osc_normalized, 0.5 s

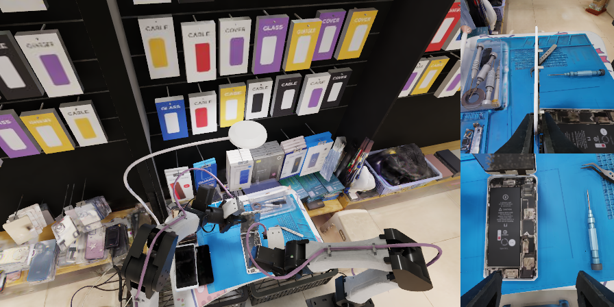R 176 -109 102, 53 -1 -85, -7 -100 -3, 55. L 320 -47 119, -7 -89 -44, -100 6 4, 6. Camera -139 99 1000, 66 -14 -74, -21 -98 0

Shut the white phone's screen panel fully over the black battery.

[0.135, -0.352, 0.130, -0.003, 0.077, 0.021, -0.21, -0.165, -0.058, 0.071, 0.098, -0.040, 0.150, 0.47]
